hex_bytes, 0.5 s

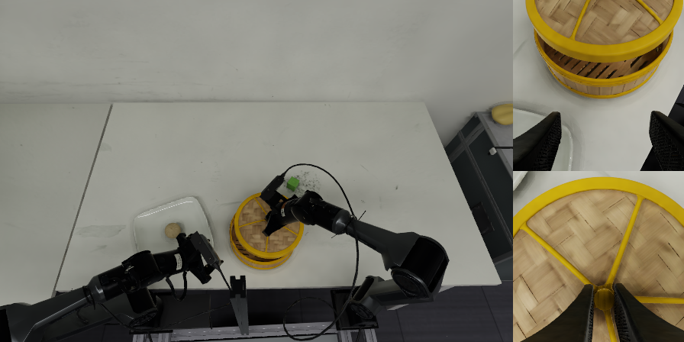R 54 848 374, -35 90 27, 62 1 78, 14. L -112 839 264, 56 73 39, 57 1 -82, 65. Camera 987, 1 84 54, 100 -1 0

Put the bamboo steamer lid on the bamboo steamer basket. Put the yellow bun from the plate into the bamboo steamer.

7EC7DE8198117FB817FFF800800800800800800575
